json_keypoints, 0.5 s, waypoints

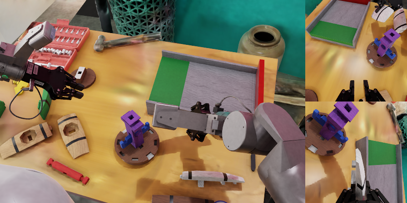R 445 -163 101, 53 46 -71, 83 -9 56, 19. L 465 120 147, 20 -72 -67, -96 -27 -1, 18. Camera 12 -202 725, 60 17 -78, 19 -98 -8
{"right": {"points": [381.5, -218.7, 186.3, 428.8, -161.5, 90.0, 461.0, -165.1, 111.7]}, "left": {"points": [440.2, 206.1, 227.4, 446.2, 115.0, 147.2, 483.0, 125.3, 147.4]}}

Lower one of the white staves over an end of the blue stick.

{"right": {"points": [400.4, -198.4, 161.6, 459.6, -102.9, 118.4, 476.1, -113.5, 122.1]}, "left": {"points": [445.4, 206.3, 229.0, 451.9, 115.3, 148.9, 488.1, 125.6, 149.0]}}
